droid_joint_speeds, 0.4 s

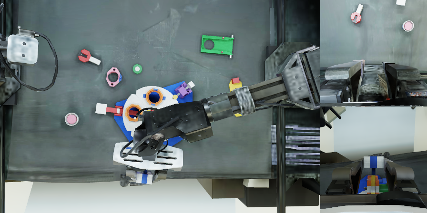R joints 17 24 -14 36 66 104, -277 1 176, -59 8 -81, 12 99 1, 38. L joints -3 -38 32 0 89 -3, -8 291 247, 0 -12 -99, -100 0 0, 28. Camera -122 0 852, 3 -6 -100, 0 -100 6

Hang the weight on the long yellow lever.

[-0.04, -0.02, 0.06, 0.02, -0.01, -0.07, 1.00, 0.01, -0.01, 0.00, -0.01, 0.00, 0.03, 0.54]
